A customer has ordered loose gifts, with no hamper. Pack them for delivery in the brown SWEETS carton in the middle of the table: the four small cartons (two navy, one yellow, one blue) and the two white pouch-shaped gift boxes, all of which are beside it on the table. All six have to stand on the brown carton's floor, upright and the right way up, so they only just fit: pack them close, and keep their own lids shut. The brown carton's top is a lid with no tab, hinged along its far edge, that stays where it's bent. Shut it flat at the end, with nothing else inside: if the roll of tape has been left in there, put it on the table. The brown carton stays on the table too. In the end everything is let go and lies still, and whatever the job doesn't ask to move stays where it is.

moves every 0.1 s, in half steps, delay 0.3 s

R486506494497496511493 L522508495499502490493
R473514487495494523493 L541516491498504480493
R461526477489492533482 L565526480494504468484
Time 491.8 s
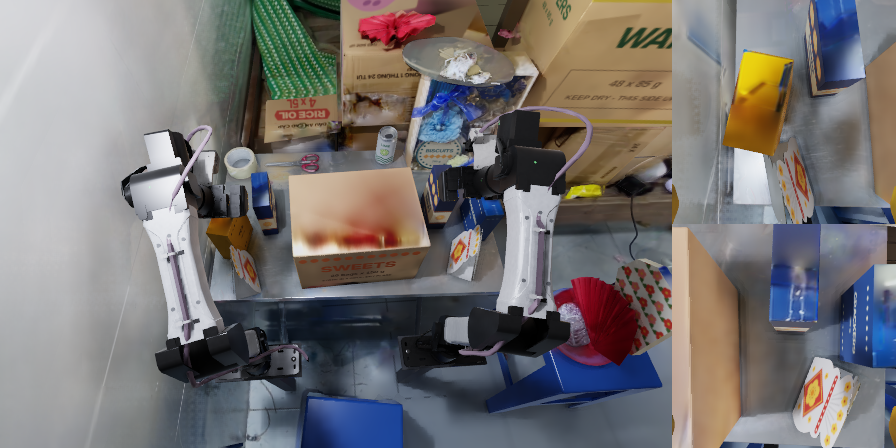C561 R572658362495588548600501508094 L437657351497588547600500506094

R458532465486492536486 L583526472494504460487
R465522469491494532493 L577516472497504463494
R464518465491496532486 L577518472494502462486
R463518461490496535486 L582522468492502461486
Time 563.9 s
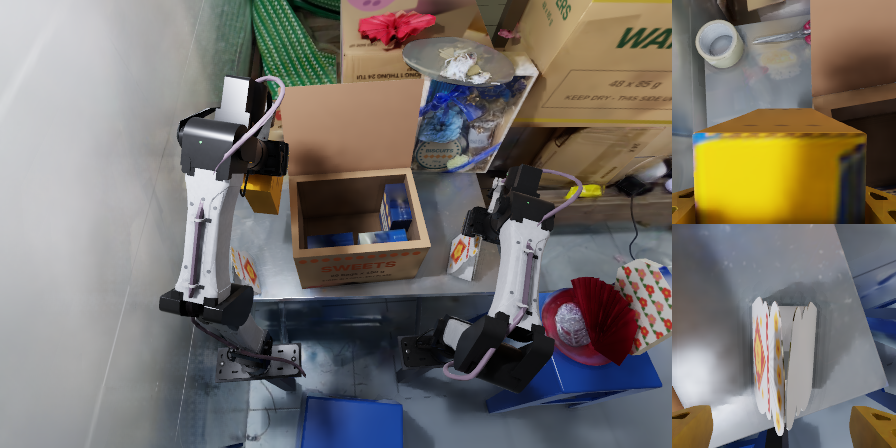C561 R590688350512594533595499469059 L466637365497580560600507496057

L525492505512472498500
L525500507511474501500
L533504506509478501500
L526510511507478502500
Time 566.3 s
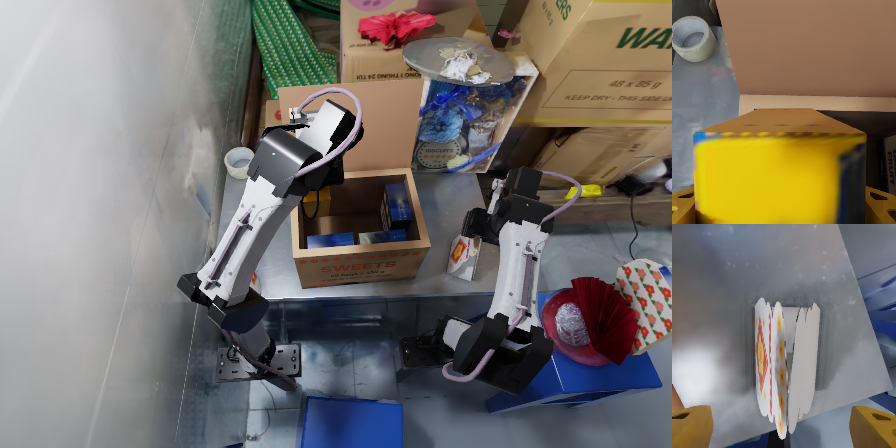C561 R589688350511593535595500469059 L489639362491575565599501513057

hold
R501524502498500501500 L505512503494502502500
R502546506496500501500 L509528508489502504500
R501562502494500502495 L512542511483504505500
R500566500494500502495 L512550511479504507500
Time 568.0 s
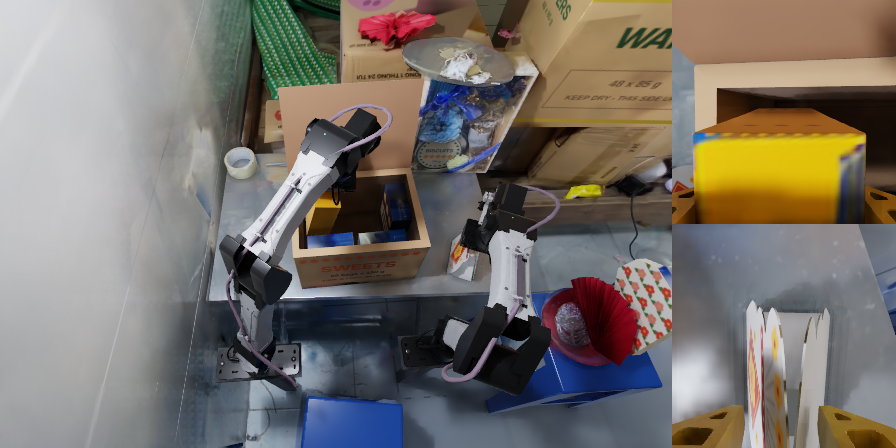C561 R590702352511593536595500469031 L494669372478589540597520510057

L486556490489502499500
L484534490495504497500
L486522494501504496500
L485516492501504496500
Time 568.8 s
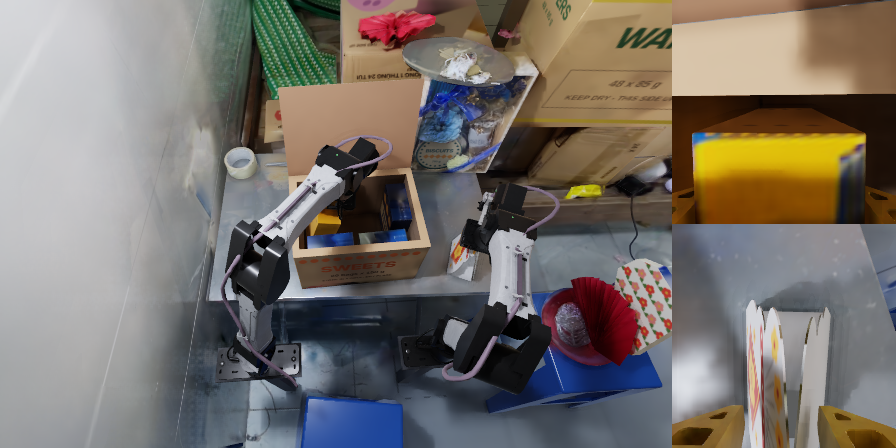C561 R590703352511593535595500469031 L494691374474590535597524509057

L488496495502502493500
L489496493502502493500
L490496495502502493500
L489496493500502494500
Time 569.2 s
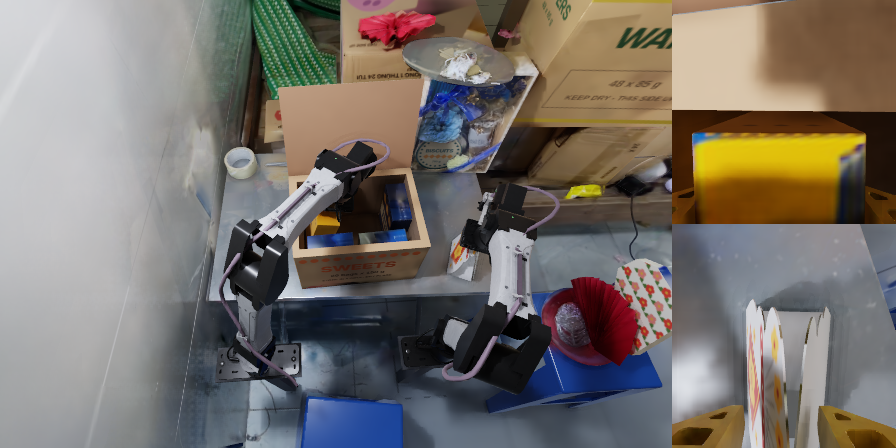C561 R590703352511593535595500469031 L493695375475590535597523509057

L491496492
L492496494
L492496494
L492496494
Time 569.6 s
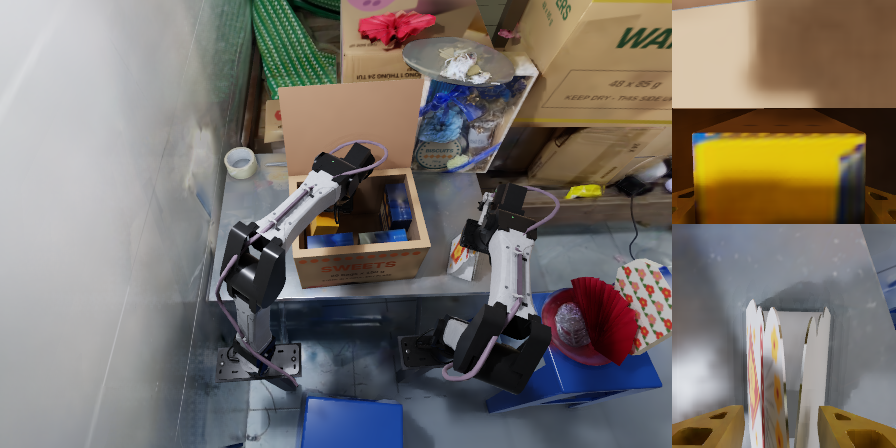C561 R590703352511593535595501469031 L493695375476590537597522509057

L492496494
L494496494
L496496493
L498496494
L499496496
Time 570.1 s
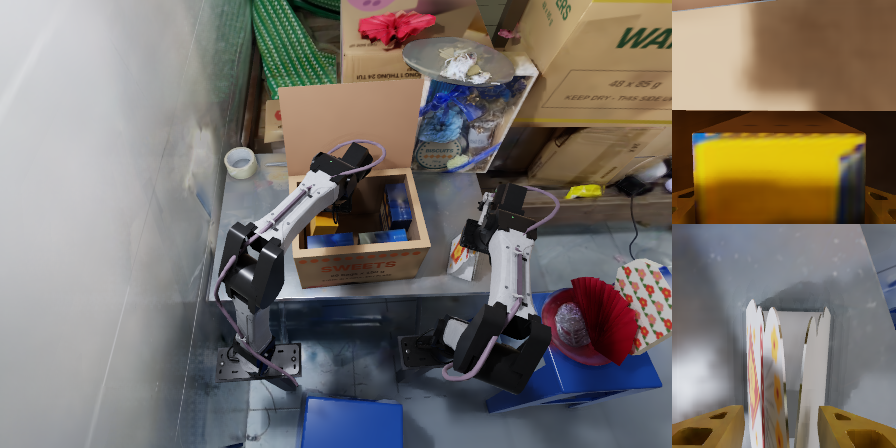C561 R590703352511593535595501469031 L492695375477590537597521509057

L501496497
L501496497
L499496498
L499496498
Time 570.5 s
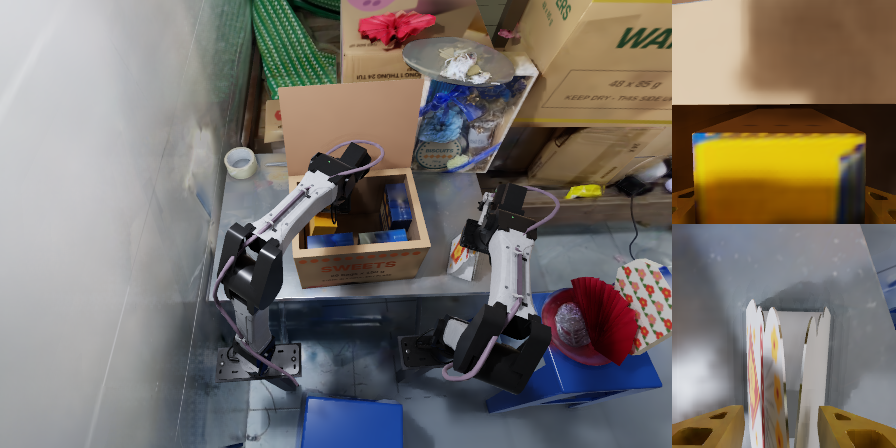C561 R590703352511593535595501469031 L492695375478590537597520509057

L500496500
hold
hold
hold
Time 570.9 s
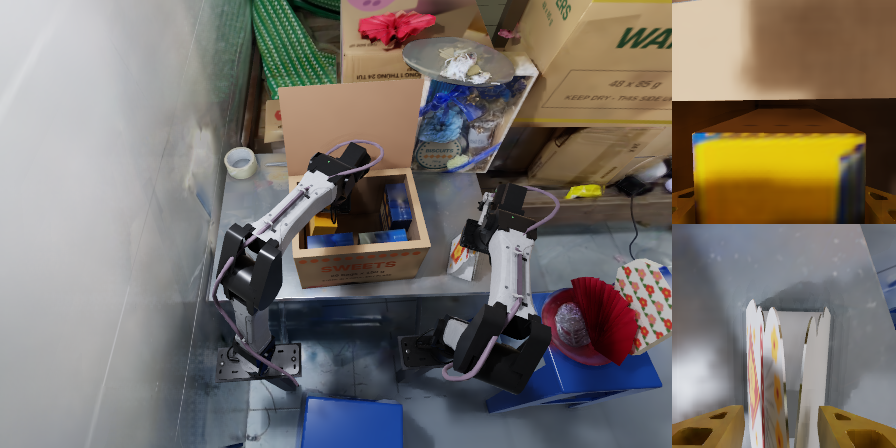C561 R590703352511593535595501469031 L492694375478591537598520509057

R502500499500500500495 L500498500500500500514
R502500499500500500495 L501498502500500500510
R500500500500500500494
R500500500500498500494
R500500500500500500494
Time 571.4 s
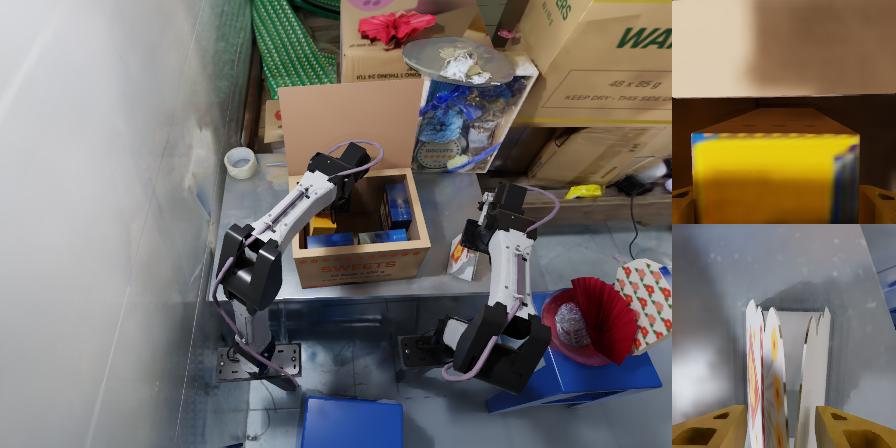C561 R590703352511593535595501469026 L492694374478591537598520509068

R500500500500500500494
R500500500500500500494
R500500500500500500494
R500500500500500500495 L501504502
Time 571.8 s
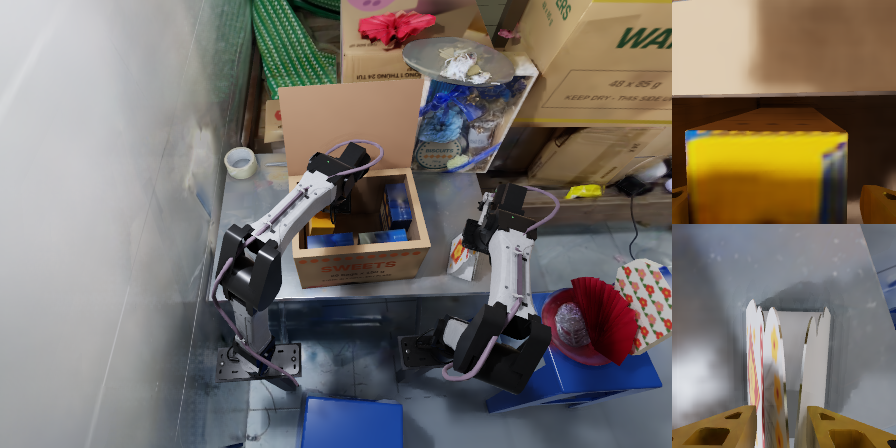C561 R590703352511593535595501469018 L492694374478591537598520509067

R500500500500500500495 L500504500
R500500500500500500495 L500506500
R500500500500500500495 L500506500
R500500500500500500495 L500504500
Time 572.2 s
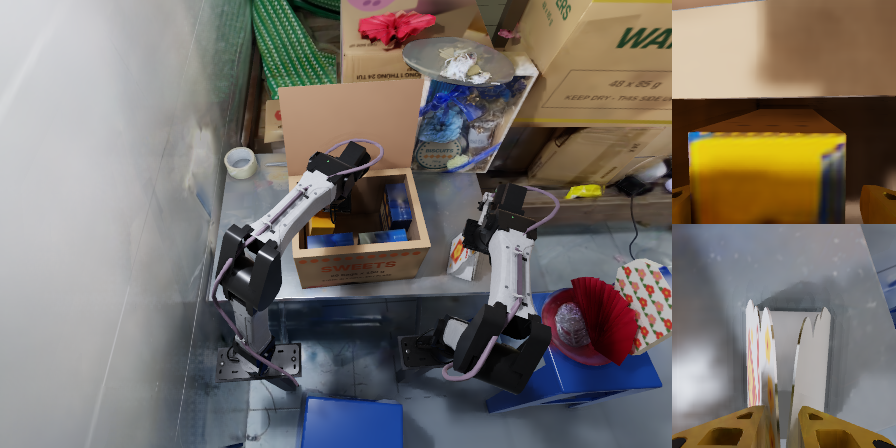C561 R590703352511593535595501469009 L492693375479590537598520509067

R500500500500500500495 L500504500
R500500500500500500495 L500504500
R500500500500500500507 L500504500
R501500502 L500504500
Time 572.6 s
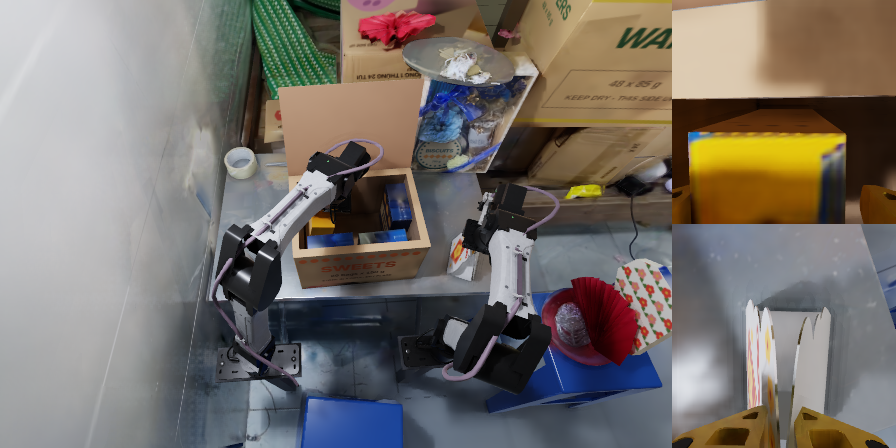C561 R590703352511593535595501469007 L492693375479590537598520509067

R500498500 L500474500
R500498500 L500444500
L504446505
L505472509
hold
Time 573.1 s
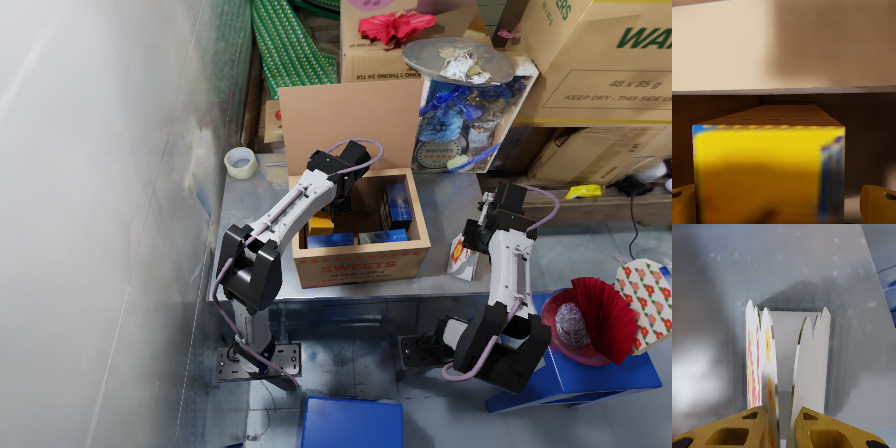C561 R590703352511593535595501469008 L491691374478591535597521508067

L499528498
L500548500
L499552496
L495540491
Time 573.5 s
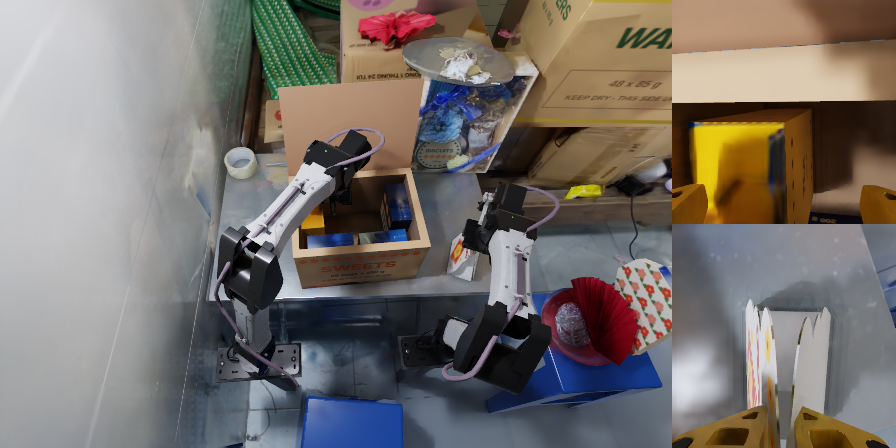C561 R590703352511593535595501469008 L492685375479590538598519509067

R502472508502498499500 L499496498501500502500
R504444513506498498500 L503464503504500499500
R496400520510494497500 L506440498
R489368526513490496500 L509432495
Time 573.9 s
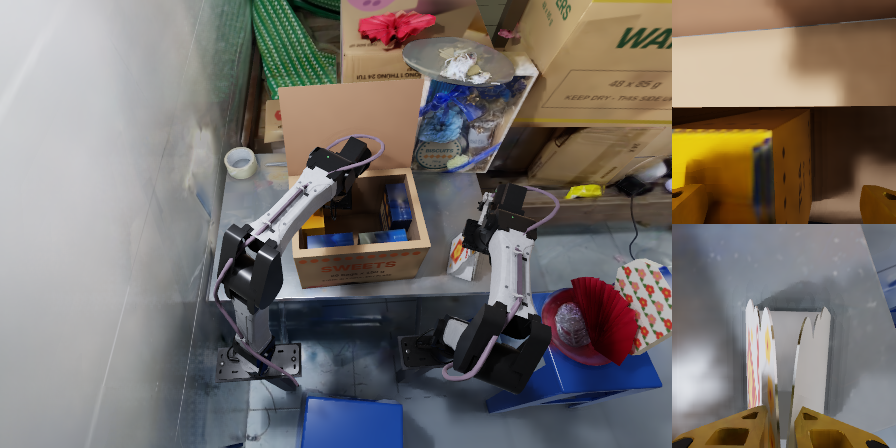C561 R590703351511593535595501469008 L492691375478590537598520509067

R484370528513486496500 L505446488
R477388528513484494500 L500460485500500500500
R476404522509482495500 L495470483
R481432514507486496500 L498478488
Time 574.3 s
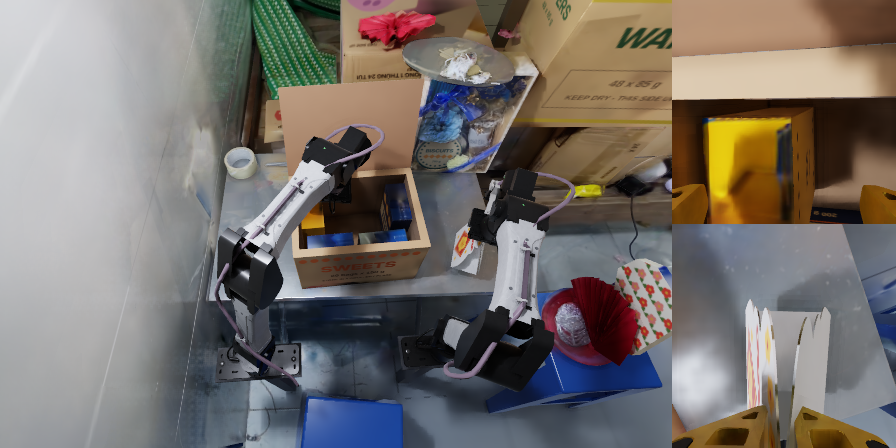C561 R590689352511593536595500470008 L492681374479590538598519509067

R480430517509486495500 L485476479501498496495
R473424515507484496500 L471470467500498494495
R469408520509482495500 L463460455500498492500
R476428516510486497500 L467466460500498492500
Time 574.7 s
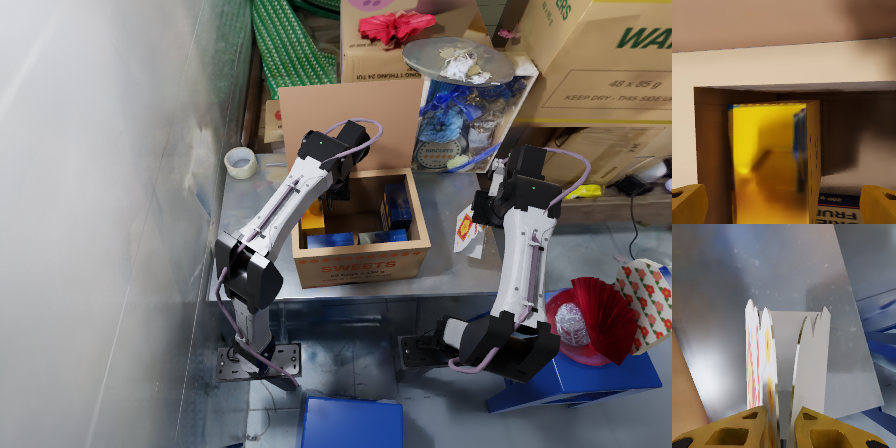C561 R586675355510591540597500477008 L490677372478591536598520509065

R474432517511486496500 L459476456499498490500
R467428515509484495500 L450490448495498491500
R460414519511482495500 L437488440495496489500
R471434513511486496500 L456486453497498490500
